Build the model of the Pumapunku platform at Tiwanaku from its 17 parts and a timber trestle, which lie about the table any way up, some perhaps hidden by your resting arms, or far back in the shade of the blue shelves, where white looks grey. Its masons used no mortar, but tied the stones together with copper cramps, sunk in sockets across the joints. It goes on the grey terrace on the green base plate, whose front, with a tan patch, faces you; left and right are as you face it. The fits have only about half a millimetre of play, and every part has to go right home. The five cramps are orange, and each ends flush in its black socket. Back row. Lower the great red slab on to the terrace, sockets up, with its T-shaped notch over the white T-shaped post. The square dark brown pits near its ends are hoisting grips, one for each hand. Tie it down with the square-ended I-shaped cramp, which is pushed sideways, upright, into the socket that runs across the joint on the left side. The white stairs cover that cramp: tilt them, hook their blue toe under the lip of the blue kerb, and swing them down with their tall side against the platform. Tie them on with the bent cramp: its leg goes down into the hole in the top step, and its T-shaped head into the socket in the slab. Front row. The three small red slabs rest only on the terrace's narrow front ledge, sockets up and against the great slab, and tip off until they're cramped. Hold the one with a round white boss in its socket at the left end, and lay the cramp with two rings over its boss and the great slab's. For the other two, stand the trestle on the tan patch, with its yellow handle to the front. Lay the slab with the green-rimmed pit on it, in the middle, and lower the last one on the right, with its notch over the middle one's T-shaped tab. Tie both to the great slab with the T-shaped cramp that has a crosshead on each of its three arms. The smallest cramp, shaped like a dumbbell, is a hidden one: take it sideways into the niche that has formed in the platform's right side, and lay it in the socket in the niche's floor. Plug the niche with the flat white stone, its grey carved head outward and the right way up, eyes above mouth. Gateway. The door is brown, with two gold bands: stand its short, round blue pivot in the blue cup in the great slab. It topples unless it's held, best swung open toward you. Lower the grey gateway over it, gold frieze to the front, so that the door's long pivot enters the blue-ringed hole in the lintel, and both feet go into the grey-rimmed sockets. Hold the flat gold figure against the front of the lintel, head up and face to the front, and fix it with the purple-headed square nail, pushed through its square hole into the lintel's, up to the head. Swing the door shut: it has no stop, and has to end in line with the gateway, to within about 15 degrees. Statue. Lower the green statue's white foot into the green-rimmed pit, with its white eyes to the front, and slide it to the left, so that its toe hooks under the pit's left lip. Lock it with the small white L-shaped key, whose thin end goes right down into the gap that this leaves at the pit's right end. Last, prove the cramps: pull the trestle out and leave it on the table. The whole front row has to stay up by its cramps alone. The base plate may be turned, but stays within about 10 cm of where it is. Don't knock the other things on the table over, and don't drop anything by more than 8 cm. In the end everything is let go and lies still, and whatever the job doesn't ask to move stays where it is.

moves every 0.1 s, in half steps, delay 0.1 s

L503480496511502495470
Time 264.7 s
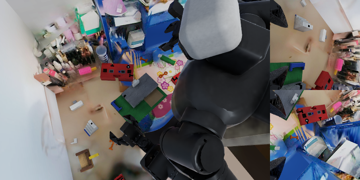C570 R529687384446581522535497594093e635653390 L472725286438560550564501577093e573649204

L503460492521506489471
L495428485526512485476e477458449
L494408483529518483491e461454437
L483412511516536483500
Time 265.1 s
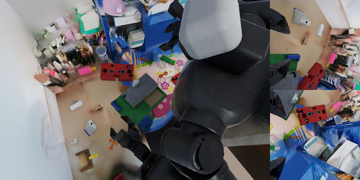C570 R529687384446581522535497594093e635653390 L474714286449556565567479571064e569646198

L477428534503546479500
L462432571492546488500
L460450590484540495500
L475458602482534500500
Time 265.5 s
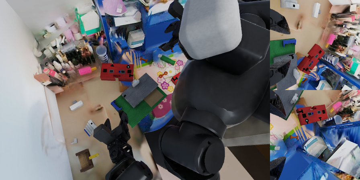C570 R529687384446581522535497594093e635653390 L472703295480562576580465549064e542651191

L484466602480528505500
L499476597484522504500
L507484589486516503500e357496567
L516500590481512503500e367478569
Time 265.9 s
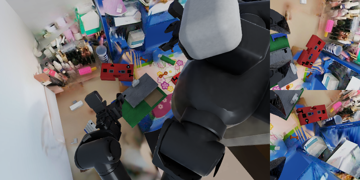C570 R529687384446581522535497594093e635653390 L470697315492572569587471539064e506662205

L519518587475508504500
L523536598472506503500
L520550606471506505500
L515562606475508508500e449506640
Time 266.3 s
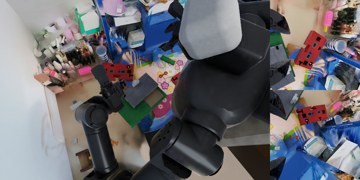C570 R529687384446581522535497594093e635653390 L472702332491583555589482541064e485661226

L510566605479510511500e467500631
L504568601482520513500
L509564603486530512500
L507550581483540506500
